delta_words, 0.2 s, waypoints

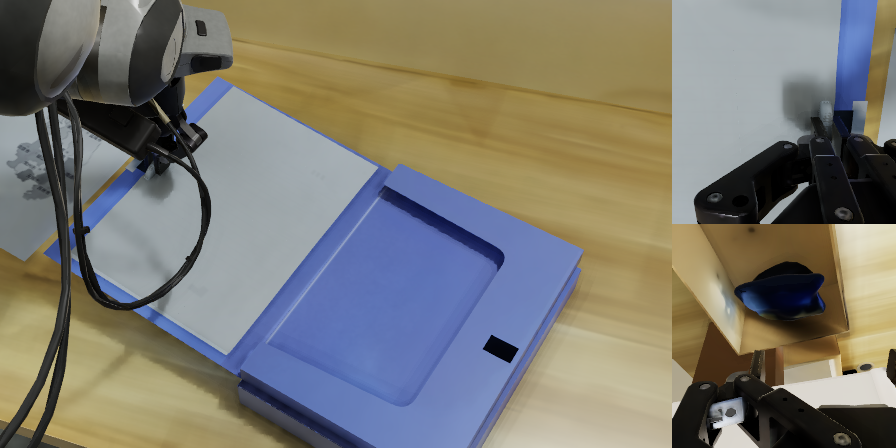R 444 578 215, 23 89 38, -84 -1 54, 87. L -202 873 746, -7 100 4, -84 -8 53, 9. Camera 954, 0 80 60, 100 0 0

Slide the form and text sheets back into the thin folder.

R open 1 L right 20 down 1 near 14 tipaway 0 close 9
